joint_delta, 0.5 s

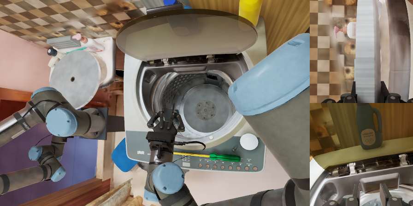R joints 35 -108 -113 -102 40 160, 73 21 133, 93 0 -38, -6 -99 -16, 32. L joints 53 -143 -131 -84 61 267, 95 716 -75, 98 -17 -4, -5 -2 -100, 31. Camera 8 -202 856, 10 36 -93, 4 -93 -36

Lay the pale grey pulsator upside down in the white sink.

L500489505507500500469
